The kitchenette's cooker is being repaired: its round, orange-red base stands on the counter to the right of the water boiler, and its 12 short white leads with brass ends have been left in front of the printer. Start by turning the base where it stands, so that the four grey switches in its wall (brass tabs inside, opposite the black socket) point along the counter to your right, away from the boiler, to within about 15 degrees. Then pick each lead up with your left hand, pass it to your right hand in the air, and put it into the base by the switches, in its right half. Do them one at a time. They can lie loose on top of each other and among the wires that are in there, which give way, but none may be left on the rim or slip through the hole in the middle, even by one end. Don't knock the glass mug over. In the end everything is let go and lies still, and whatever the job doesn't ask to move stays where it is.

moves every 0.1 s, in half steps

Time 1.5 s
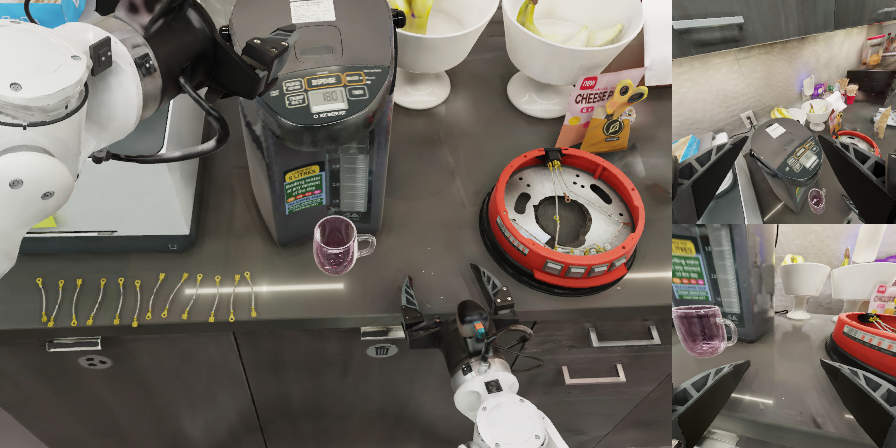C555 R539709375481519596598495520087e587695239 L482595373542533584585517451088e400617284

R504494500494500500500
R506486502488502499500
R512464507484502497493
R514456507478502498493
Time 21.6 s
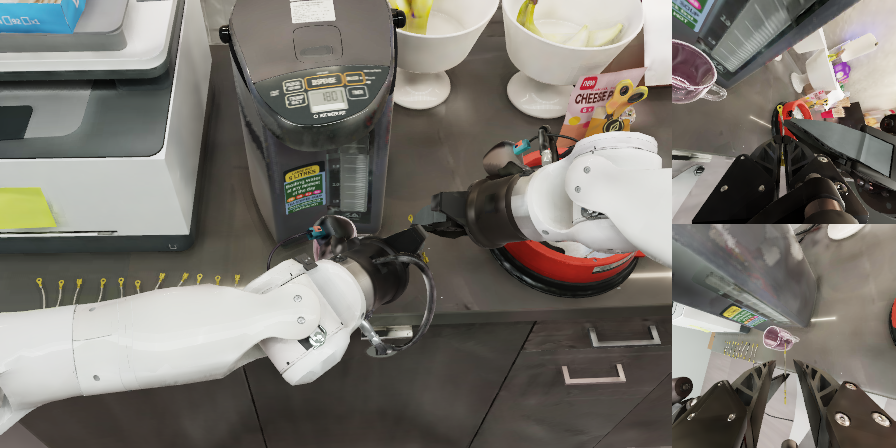C555 R528678372440572535580557518019e608598287 L529678366556548567556418512002e417637301

R483520511500500500494
R487514509
R494504506500500500484e501512508
R496500504500500500485e504510504
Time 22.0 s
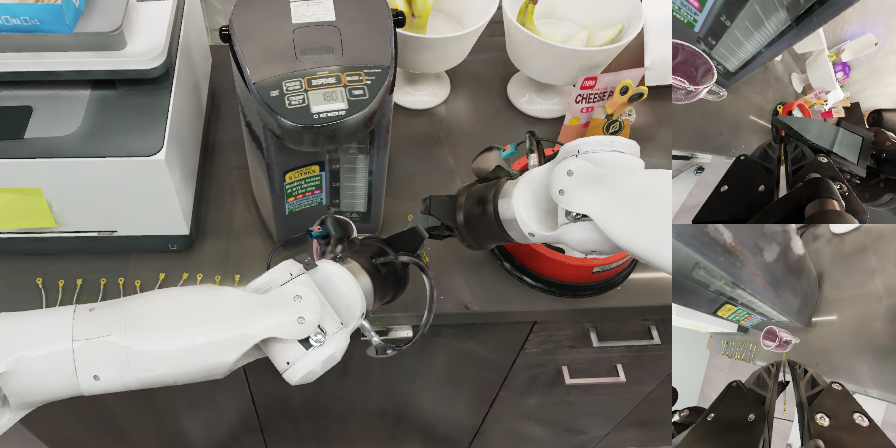C555 R526680373441573534580557518003e606599290 L529678366556548567556418512002e417637301

R498496504
R500498504
R500498504
R500498504
R500498504 L500500498500500500514
L498498498500500500512
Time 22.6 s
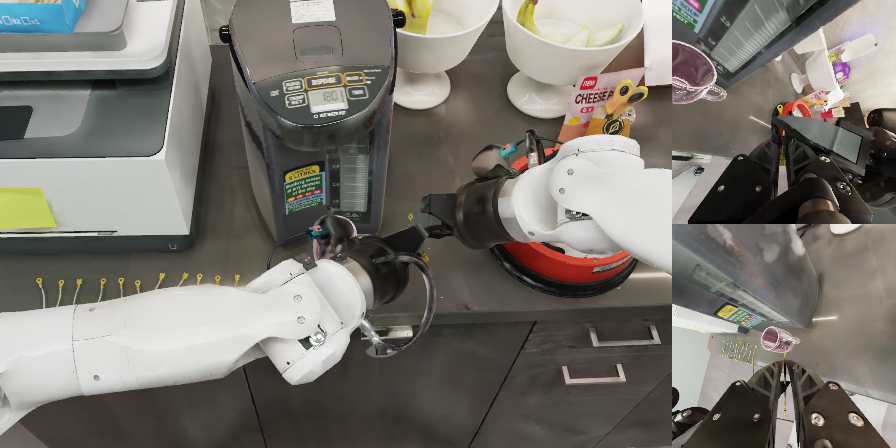C555 R526680373440573535580557518001e607599290 L529678366556548567556418512008e416636301

R511498509504496496500 L491492487500500500509
R519500513507494490500 L481486479
R536500527509492485500 L465486482499500508500
R546502533511488481500 L453490487499502516500
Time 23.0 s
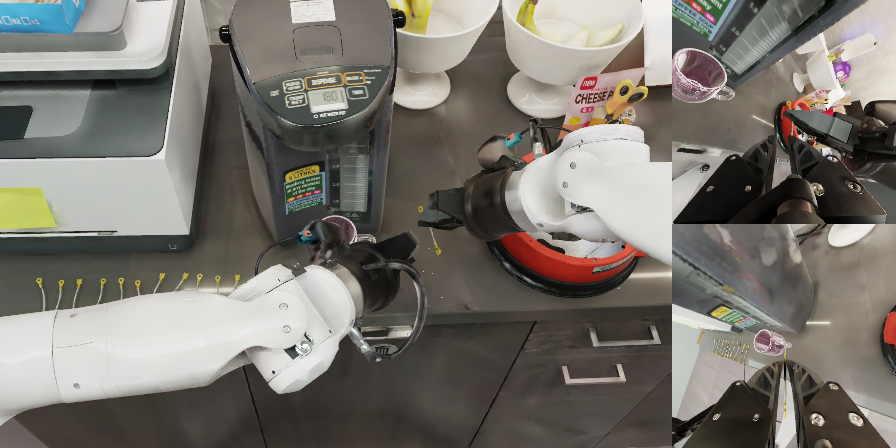C555 R531680377445575536583549526001e606599291 L525676362555551566559420512013e413634299

R553500540514486479500 L436496498499504520500
R553502538514486477500e502508506 L426504503496504522500
R542502529511492483500e504510504 L435504508499500518500
R538498529511492487500 L437504510499500516500
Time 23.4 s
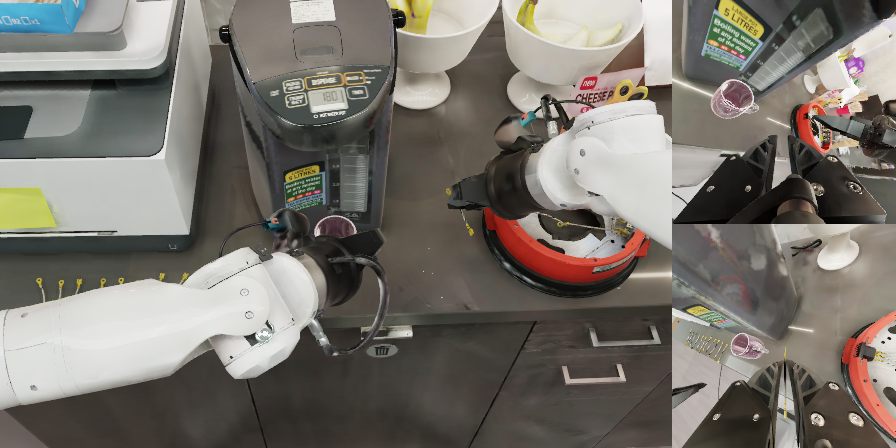C555 R540680384453579538587534537001e605600292 L512677362549559564569429512013e407629294

R544500531511488483500 L431510507499504518500
R540502529509490485500 L437508512499500516500
R542504527509490483500 L435508514499500518500
R550504532512488479500 L429510513496504522500e480496477
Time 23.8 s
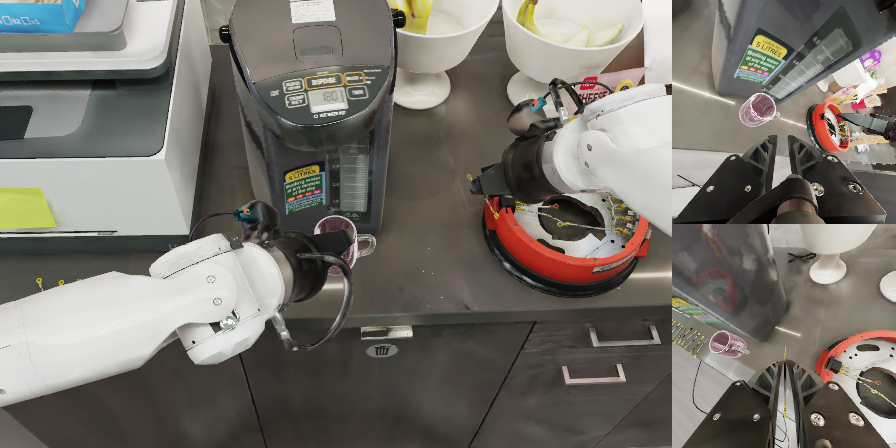C555 R549680390459582541586519547001e604600293 L501679363544566561578439510013e403627289

R542502527511490483500 L435508514499500520500e481498479
R544502531511490483500 L439512512499500520500
R554504536514488479500 L433520507496504524500
R542504529509492485500e500510506 L445514510499502518500
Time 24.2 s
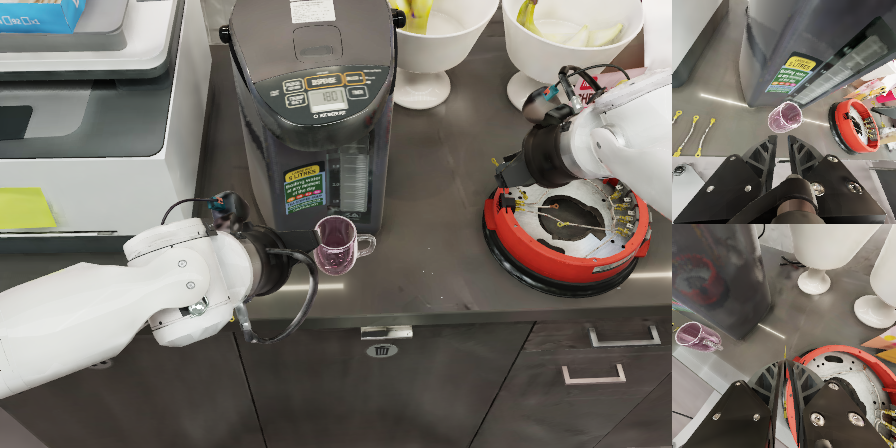C555 R558680397467583546583502555001e603599294 L489682365535573559587451509013e400626286

R544508527509492485500e501514508 L451518507499502518500
R552508534513488481500 L448528502496504524500
R544506527509490485500 L454522505497500518500
R546514525509490483500 L458526503499502520500
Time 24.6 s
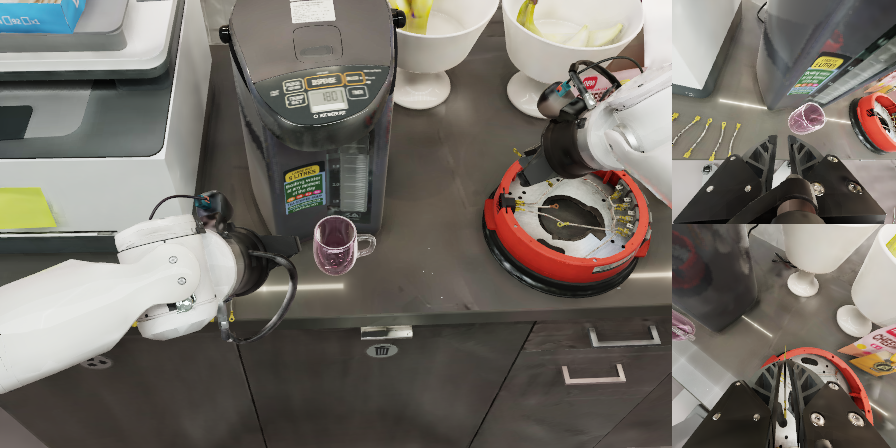C555 R567681403473582550578488561001e602601296 L480686365526578558593464507013e399625285

R556518532514486477500 L452540499498504526500
R543518519509492485500 L466532498497502518500
R539520517509492485500 L470538494497502518500
R547526521514488479500 L462550493498504522500
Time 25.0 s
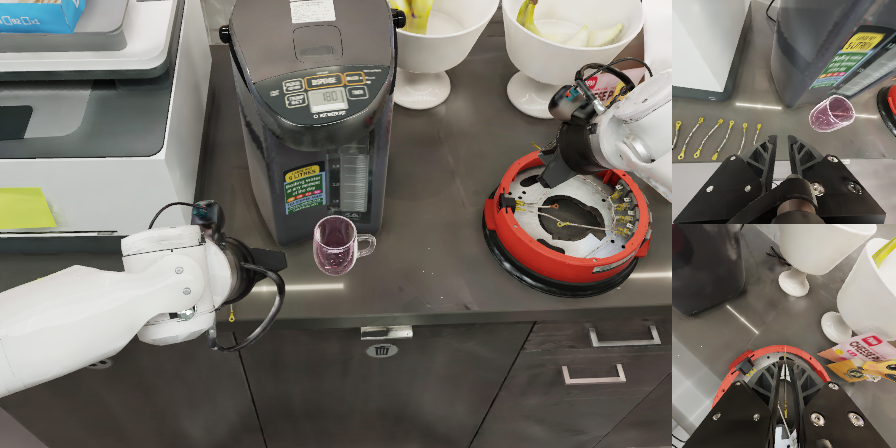C555 R576684408480580556570472566001e602602297 L473693365516581556597478505013e399625285

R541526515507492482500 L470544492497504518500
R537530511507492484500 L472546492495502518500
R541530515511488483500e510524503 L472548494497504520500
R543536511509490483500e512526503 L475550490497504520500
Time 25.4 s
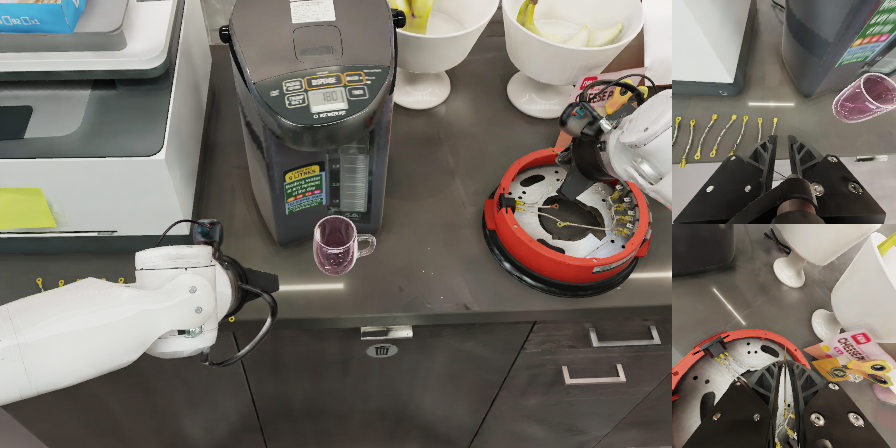C555 R583689411485579560561460568001e602605298 L468701364508583555599489503013e400626286

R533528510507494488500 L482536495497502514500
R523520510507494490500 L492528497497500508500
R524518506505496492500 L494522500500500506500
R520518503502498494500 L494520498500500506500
